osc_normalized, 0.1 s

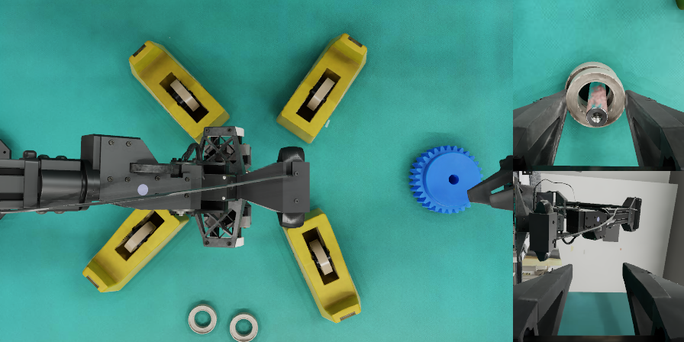R -14 -226 234, -25 96 12, -7 -14 99, 37. L -6 38 28, 0 -24 -97, -100 -1 0, 39. Camera -1 13 722, 2 0 -100, 1 -100 0

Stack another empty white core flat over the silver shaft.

[0.000, 0.000, -0.002, 0.000, 0.000, 0.000, -0.13, 0.000, 0.000, 0.000, 0.000, 0.000, 0.000, 0.02]
